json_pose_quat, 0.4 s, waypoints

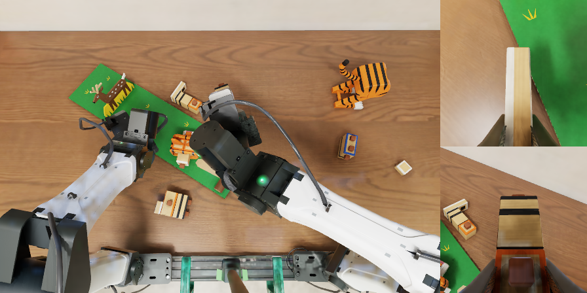R 326 10 247, 88 5 -48, 21 -93 29, 31. L 315 274 70, 41 40 -82, 57 -81 -12, 15. Camera 65 33 784, 33 -1 -95, -1 -100 0
{"right": {"position": [0.326, 0.010, 0.247], "rotation": [0.071, 0.843, 0.168, 0.506], "gripper": 0.031}, "left": {"position": [0.315, 0.274, 0.070], "rotation": [0.142, -0.914, -0.271, -0.266], "gripper": 0.015}}

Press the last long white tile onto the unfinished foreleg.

{"right": {"position": [0.317, 0.064, 0.205], "rotation": [0.014, 0.854, 0.103, 0.509], "gripper": 0.000}, "left": {"position": [0.374, 0.203, 0.180], "rotation": [-0.004, -0.983, 0.042, -0.181], "gripper": 0.000}}
